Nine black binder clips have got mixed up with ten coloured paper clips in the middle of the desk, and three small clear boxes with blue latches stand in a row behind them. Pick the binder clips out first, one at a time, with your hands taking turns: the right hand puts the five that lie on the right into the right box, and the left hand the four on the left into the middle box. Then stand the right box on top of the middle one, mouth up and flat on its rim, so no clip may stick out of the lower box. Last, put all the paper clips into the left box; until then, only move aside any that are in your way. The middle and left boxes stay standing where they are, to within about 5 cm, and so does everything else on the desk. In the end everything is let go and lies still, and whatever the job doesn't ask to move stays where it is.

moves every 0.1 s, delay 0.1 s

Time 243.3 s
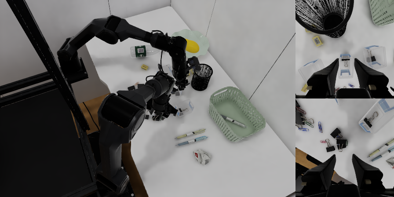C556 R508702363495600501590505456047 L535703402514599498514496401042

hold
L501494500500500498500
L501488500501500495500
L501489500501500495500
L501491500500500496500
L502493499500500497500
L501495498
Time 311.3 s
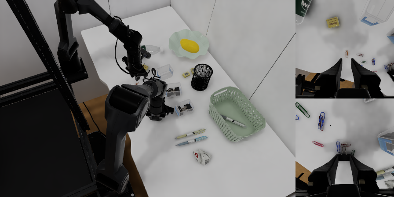C556 R506716368500600498599500486032 L483706415498600502575502433024

hold
R500499500
R500498500
R500491500
R500484500
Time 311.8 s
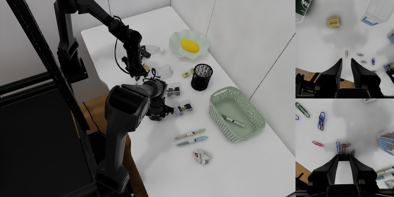C556 R506716368500600498599500486032 L483706415498600501575502434024

R500478500
R501474501
R501475502
R500478502
R500481501
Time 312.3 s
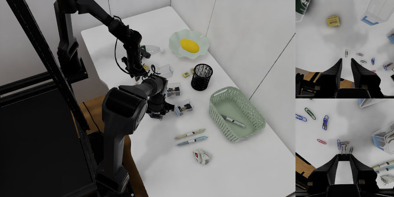C556 R506710367500600498599499486032 L483706414498600501575502434024

R500483501
R500484502
R500484502
R500484502
R500486502
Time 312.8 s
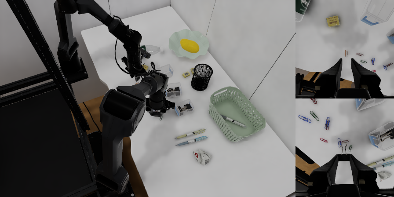C556 R506706367500600498599499486032 L483706414498600501575502434024

R500489502
R499491501
R499492501
R500493502
R500494502
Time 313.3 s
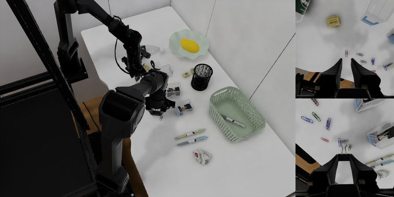C556 R506704368500600498599499486032 L483706414498600501575502434024

R500496501
hold
hold
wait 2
R507498502500508500490
R514496504500516500490
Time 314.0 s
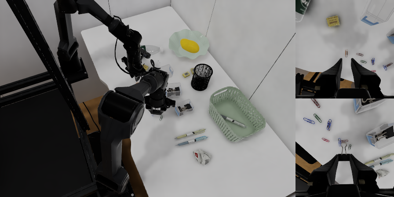C556 R507703368501600499599499486032 L483706414498600501575502434024

R520495506500522500490
R522498505500525501490
R522500504500526501490
R522501503499526501490
R522501504499526501490
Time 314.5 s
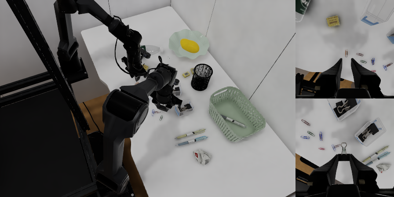C556 R516699372501600501588499453032 L483706414498600501575502434024

R522501504499526501490
R522502504500525501490
R522503503500525501490
R522505503500526501490
R522505504500526501490
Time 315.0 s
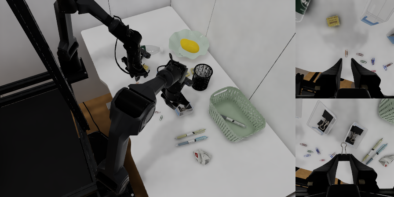C556 R525698374502600502570500428032 L483706414498600501575502434024

R522506504500526502490
R522506504500526502490
R519507503500522502490
R516507502499519501490
R509511501499512501490
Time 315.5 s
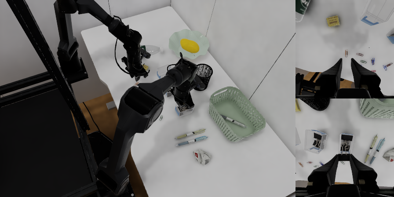C556 R533699376502600503542502409032 L483706414498600501575502434024

R505514499499507501490
R502516499499503501490
R502515498
R501513498
R501510498
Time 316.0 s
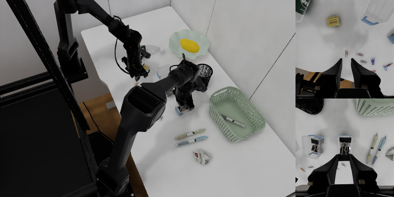C556 R534702376501600502540501408032 L483706414498600501575502434024

R502509499499502500514
R502508499499502500510
R502508499499502500505
R501506499
R501504499
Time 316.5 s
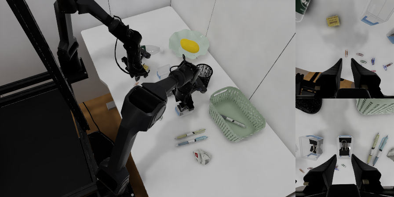C556 R534703376501600501539501408042 L483706414498600501575502434024

R501502499
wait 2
R500495500
R500489500
R500490499
R500491500
R500492500
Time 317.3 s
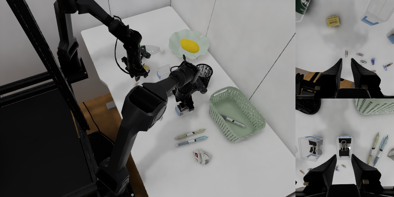C556 R534703376500600501538501407042 L483706414498600501575502434024

R500492500
R500492500
R500492500
R500493500
R500495501
R500497500
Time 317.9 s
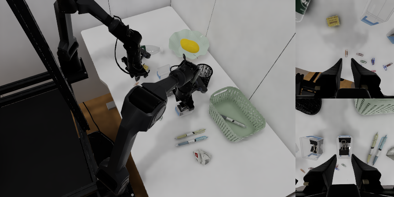C556 R534702376501600501538501407042 L483706414498600501575502434024

R500499500
hold
hold
hold
R506501502503500492524
R511502503506500484524
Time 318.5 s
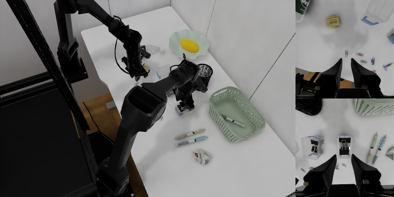C556 R535701375504600502537500407059 L483706414498600501575502434024

R516503505508500478512
R517504508509500476500
R512503507507499484500
R507501505504499491500
R503510504502499497500
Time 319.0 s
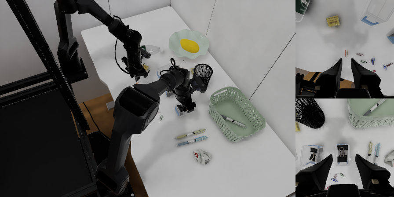C556 R539702377526596509537499407065 L483706414498600501575502434024

R500521503
R499529502
R499536501
R499530501
R499523501
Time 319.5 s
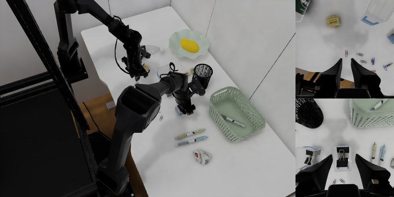C556 R540710377527596510537499407065 L483706414498600501575502434024

R499514501
R499510501
R499509501500499500476
R499508500500499500476
R498508500500499500488
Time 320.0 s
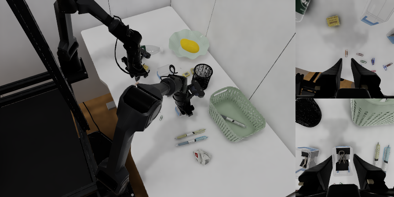C556 R540711377528595511537500407047 L483706414498600501575502434024

R498509500499499500495
R498508499499499500495
R498508499499499501495
R498508499500499501505
R498508499
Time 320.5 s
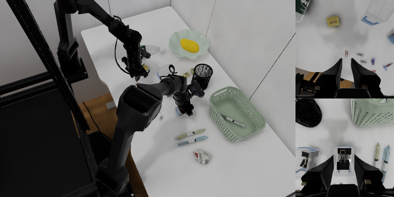C556 R540711377528595511537500407047 L483706414498600501575502434024

R498508500
R498508500
R498502500
R498495499
R498485499
R498474499
R499476500
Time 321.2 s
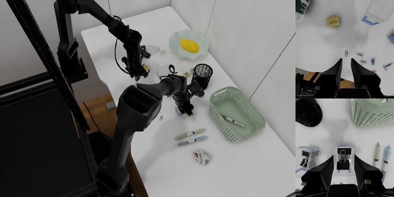C556 R539710377527596510538499407047 L483706414498600501575502434024

R500481502
R501488503
R500491503
R501491502
R501491502
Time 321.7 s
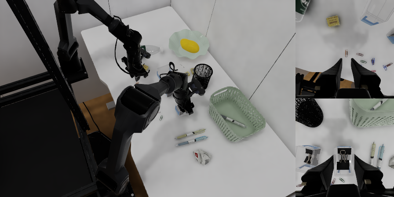C556 R539706377527596510538499407047 L483706414498600501575502434024

R501493502
R500496502
R500498501
hold
hold
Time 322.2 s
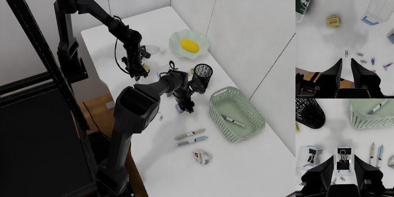C556 R539704377527596511537500407047 L483706414498600501575502434024

R499485502500501500500
R498469503
R490471515500506500500
R482481527500510500500
R483494523500509501500
R484503522499509501500
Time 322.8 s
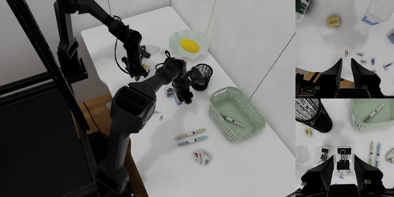C556 R534694386528595511530502405047 L483706414498600501575502434024

R486508520497509501500
R488508520497511500500
R492508513498507500500
R493507510498506499500
R494507509498505499500
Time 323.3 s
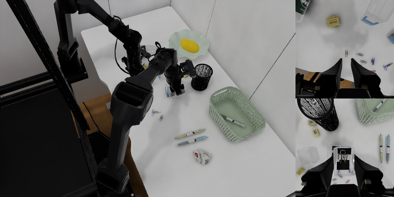C556 R530695393528596508520502402047 L483706414498600501575502434024

R495506509498506499500
R495506508498505499500
R496506507498504499500
R497507506498504499500
R497507506498504499500
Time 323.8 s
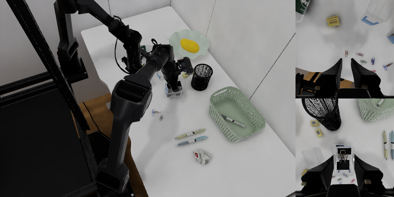C556 R528695397529596506515502401047 L483706414498600501575502434024

R497506506498503500500
R498506504498503499500
R499506501498502499500
R500506499
R501506498
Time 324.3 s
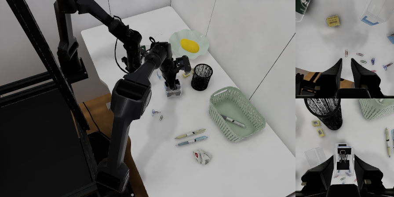C556 R527695399529596505512502401047 L483706414498600501575502434024

R502506498
R502506498
R501505499
R501503499
hold
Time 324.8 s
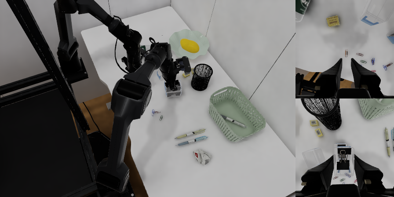C556 R527697398529595504512500401047 L483706414498600501575502434024

hold
hold
R504500505500498500500
R507500509
R507501509
R505503507
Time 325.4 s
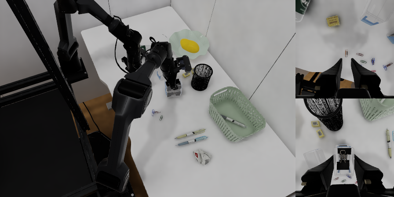C556 R528697401530595504513500401047 L483706414498600501575502434024

R502506503
R501507501
R501507500
R501507500
R501507499
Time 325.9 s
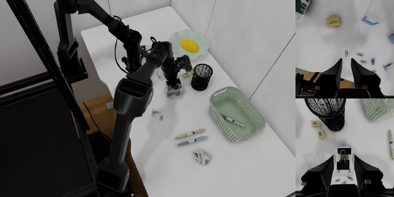C556 R529698402530595503513500401047 L483706414498600501575502434024

R501508500
R501509500
R501510499
R501510499
R501510499
R501510499499498501518
R501510499499498501518
R501509499500499501510
R501505499
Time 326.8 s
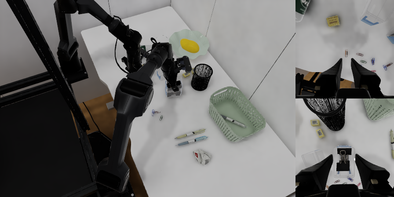C556 R529701402530595503514499401064 L483706414498600501575502434024

hold
hold
hold
hold
R499491500
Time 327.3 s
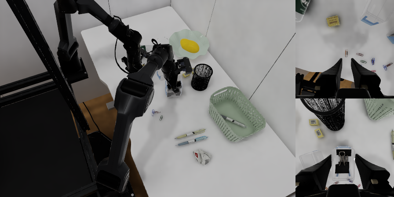C556 R529701401530595503514499401064 L483706414498600501575502434024

R499483500500500499500
R499467500501500494500
R499452500502501489500
R500460499502501490500
R500473500501501493500
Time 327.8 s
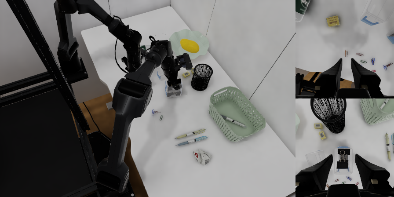C556 R529691402537593506515500401064 L483706414498600501575502434024

R501487499500501497500
R501492498
R501493499
R501494499
R500495499
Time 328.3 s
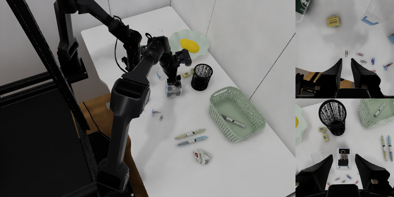C556 R530690402538592505515499401064 L483706414498600501575502434024

R500496500
R499497501
R499497501
hold
hold
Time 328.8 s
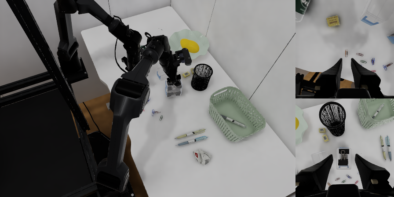C556 R529689402538592505514499401064 L483706414498600501576502434024

hold
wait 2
R495499486500499500500 L501510501
R490498472500498501500 L501519501
R487499462499497502500 L501527501
R491501474500497501500 L500522501
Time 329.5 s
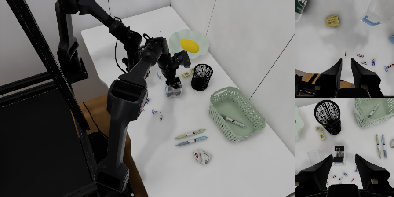C556 R526687394538593504515498401064 L483710415498600500576501435024

R491501474501496501500 L500518501
R490502469500496502500 L499516501
R488501462500496502500 L499518501
R492502473500497502500 L498514501
R491502473500496502500 L498511501
